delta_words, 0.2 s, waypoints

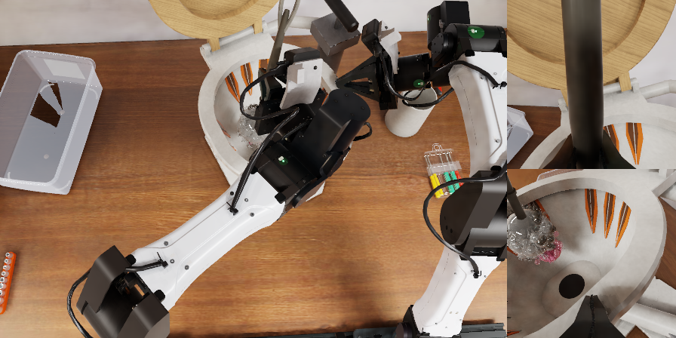R 166 633 428, -90 43 11, 23 23 95, 0. L 27 563 393, -40 17 90, 91 22 36, 12. Camera 901, 1 92 38, 100 -1 0

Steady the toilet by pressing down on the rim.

R left 3 down 17 near 7 tipnear 2 tipright 3 L right 0 tipaway 0 close 12
